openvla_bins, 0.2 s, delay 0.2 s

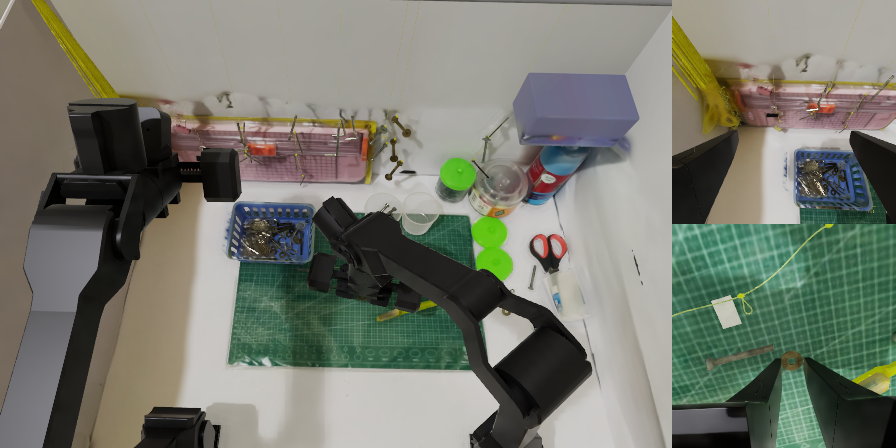R 48 128 794, 1 43 90, 97 21 -11, 16. L -210 -87 595, 0 -42 91, 100 1 0, 86. Camera 790, 0 -43 -90

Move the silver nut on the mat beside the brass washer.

129 125 122 128 128 128 68 128 128 128 128 128 128 255
